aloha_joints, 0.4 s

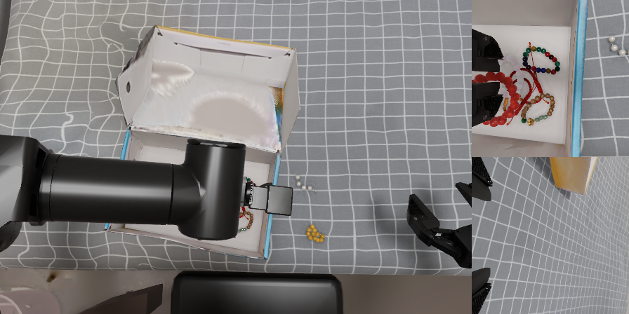R joints 23 -15 -33 -154 -7 73 39, 372 -345 188, 79 19 -59, 25 -97 2, 82. L joints -104 20 -113 -114 76 71 -10, 359 73 107, 5 4 -100, -99 11 -5, 13. Camera 292 9 856, 20 5 -98, 1 -100 -5
[-1.816, 0.357, -1.970, -1.986, 1.334, 1.243, -0.180, 0.16, 0.402, -0.265, -0.580, -2.686, -0.130, 1.270, 0.678, 1.00]

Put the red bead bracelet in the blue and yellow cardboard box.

[-2.139, 0.569, -2.463, -2.308, 0.625, 0.735, -0.623, 0.00, 0.402, -0.265, -0.580, -2.686, -0.130, 1.270, 0.678, 1.00]
